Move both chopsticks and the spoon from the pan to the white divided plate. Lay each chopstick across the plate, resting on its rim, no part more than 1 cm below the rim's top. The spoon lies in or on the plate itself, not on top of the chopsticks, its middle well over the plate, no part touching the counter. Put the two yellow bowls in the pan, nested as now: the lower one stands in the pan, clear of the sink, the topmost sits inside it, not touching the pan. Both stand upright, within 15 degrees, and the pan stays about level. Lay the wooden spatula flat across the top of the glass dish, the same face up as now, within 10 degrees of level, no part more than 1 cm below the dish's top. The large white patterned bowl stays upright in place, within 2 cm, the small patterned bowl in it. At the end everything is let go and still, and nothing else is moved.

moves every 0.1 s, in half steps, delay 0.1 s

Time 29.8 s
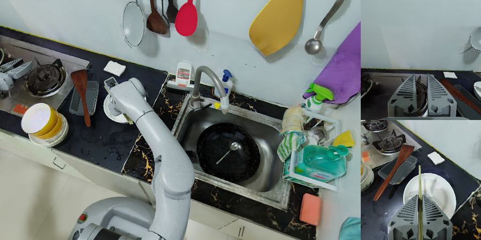C562 R430728391470586542582500557012e490657287 L338694426528538588595500470039e303684271

R501510508
R500512506e501486504
R501514504e504484505
R507500514
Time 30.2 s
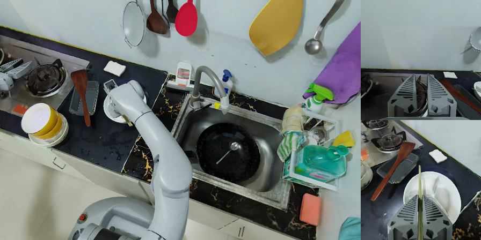C562 R429731390470586541582501558012e489657287 L338694426528538588595500470039e303684271

R507502512
R505502509
R504500505
R504500505
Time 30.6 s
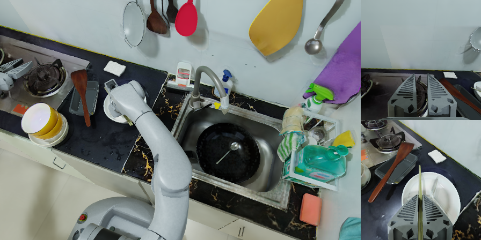C562 R429732391470586542582501557012e490656287 L338694426528538588595500470039e303684271

R504498505
R504498505
R504498505
R504498505
R503498503
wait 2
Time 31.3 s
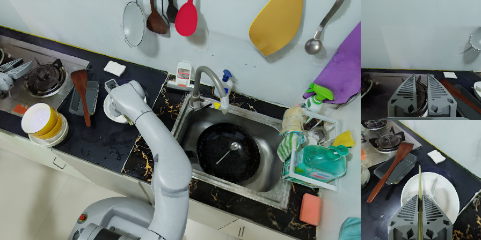C562 R430732392471586542582500557012e490656287 L338694426528538588595500470039e303684271

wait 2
R498508501
R498514501
R495512498497500499519
R496510495497500499519
R496506495498500501512
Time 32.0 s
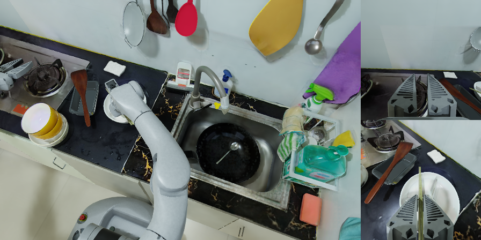C562 R430733393471586542582499557023e489656287 L338694426528538588595500470039e303684271

R499504496
R501504497
R501502497
hold
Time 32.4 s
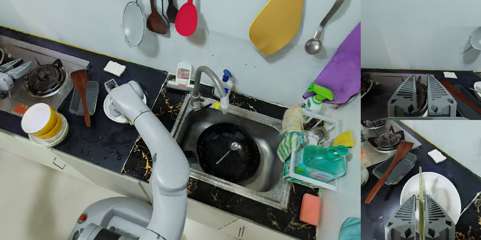C562 R429733392471586542582500557029e489656288 L338694426528538588595500470039e303684271

R504482494
R505460490
R505442492
R506440494
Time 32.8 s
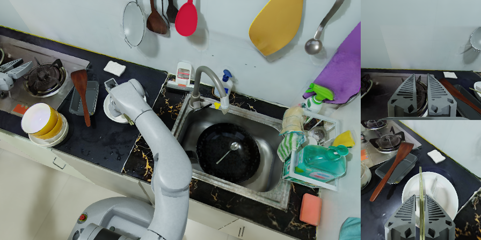C562 R430729391471586541582500557029e490655288 L338694426528538588595500470039e303684271

R505462496e518472502
R500482500e511480502
R503488508
R498492505
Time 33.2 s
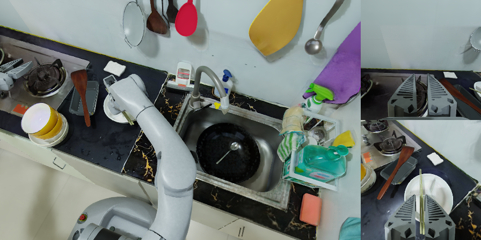C562 R431724390471586541582500557029e493651288 L338694426528538588595500470039e303684271

R499494503
R498494501
R498496501
hold
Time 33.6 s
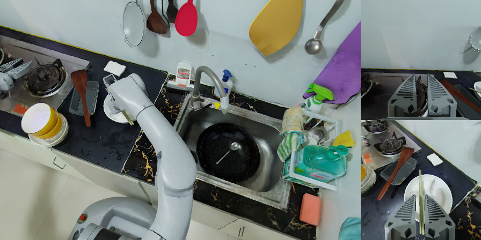C562 R431723390471586542582500557029e493651288 L338694426528538588595500470039e303684271

hold
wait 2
R528500488502506499500
R555500476504512501500
R567510467504514501500
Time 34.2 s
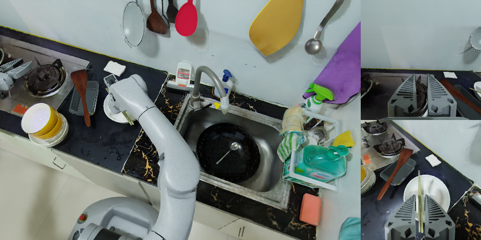C562 R434721389472585544584499555029e496652286 L338694426528538588595500470039e303684271

R570516464503516501500
R571514461503516503500e568520448
R570512464503516503500e567512446
R574508471504516501500
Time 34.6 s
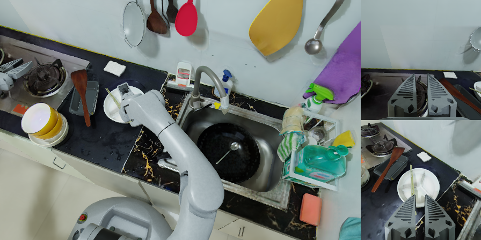C562 R447722383476583550589498546029e509657277 L338694426528538588595500470039e303684271

R572508470504516501500
R567506469505516502500
R567508467505516502500
R571508466505518502500
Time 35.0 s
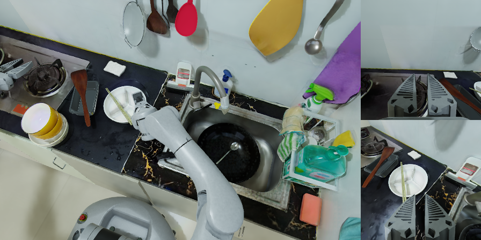C562 R460722378481581556593497536029e519660266 L338694426528538588595500470039e303684271

R569508466503518501500
R569508468503516501500
R569506468505516502500
R569508468505516502500
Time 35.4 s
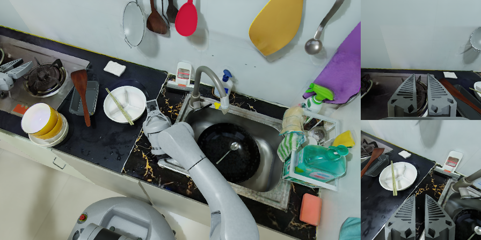C562 R474722372487579560597497525029e526662254 L338694426528538588595500470039e303684271

R569510466503516501500
R571508466504518501500
R569506466505516502500e518508434
R568508465503516503500
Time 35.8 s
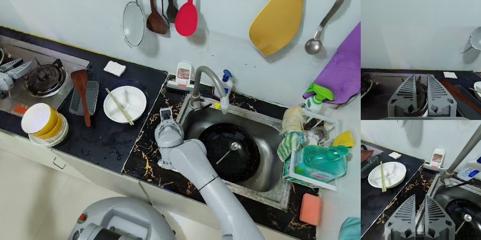C562 R487722367493576565599498514029e532662242 L338694426528538588595500470039e303684271

R569520460503518501500
R566514465503516501500
R569514468503518501500
R573514471502520499500
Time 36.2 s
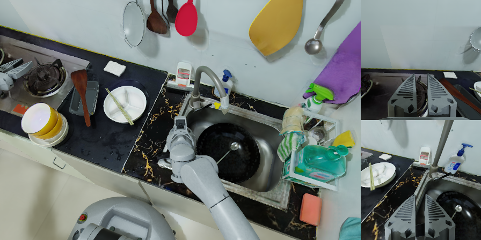C562 R500723360499574567600499502029e535661229 L338694426528538588595500470039e303684271

R570516470502518499500
R569520473503520501500e501504455
R570526475501522502500e497510463
R562544467496520501500
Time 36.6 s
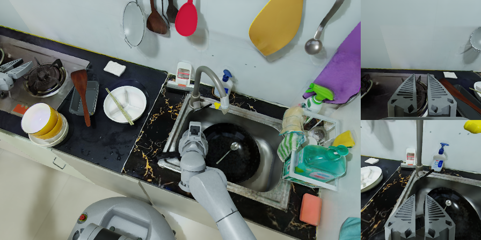C562 R513723357507571570600499490029e536659221 L338694426528538588595500470039e303684271

R565544474496522501500
R569542484496524501500
R563544486496524501500
R555552486494524502500
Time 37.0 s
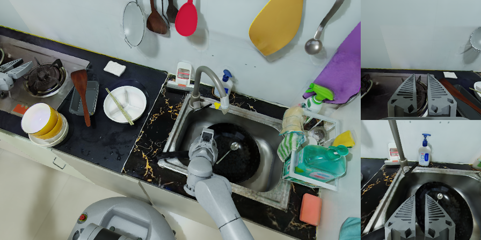C562 R527731353518573566596500473029e535662217 L338694426528538588595500470039e303684271

R552558490492526503500e483542512
R548556491492524503500e480546516
R538568488491524505500
R538572488491524505500
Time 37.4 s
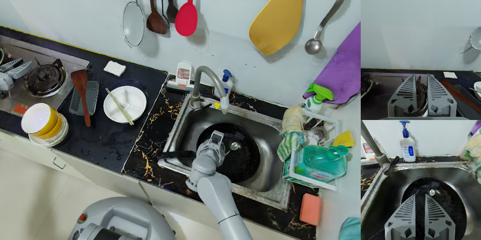C562 R538741352529575559590500457029e532668220 L338694426528538588595500470039e303684271

R538564495493524505500
R532566495491524505505
R526566497492524507505
R513540502496514506500
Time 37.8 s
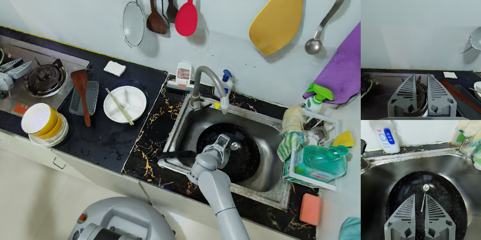C562 R546754350536579549581500442032e528675226 L338694426528538588595500470039e303684271

R510534503495512504500
R513538502495514504500
R510538503495514504500
R507526502497508503500
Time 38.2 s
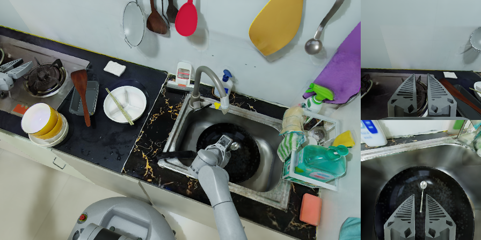C562 R549761351537582544576500435034e525679231 L338694426528538588595500470039e303684271

R505520502497506503506
R506520500497508503506
R504520501496506501500
R504516499498506501500e502494512
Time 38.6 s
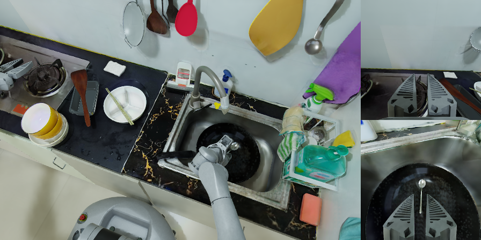C562 R551766351538584539572500430039e523681234 L338694426528538588595500470039e303684271

R504512501e505490509
R513500506500504500500
R510504503499506503500
R503512501
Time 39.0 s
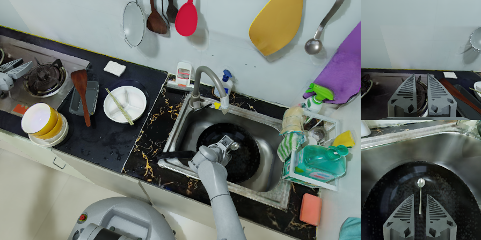C562 R551768351539584537570500428039e523680236 L338694426528538588595500470039e303684271

R502508499
R502504499
hold
hold
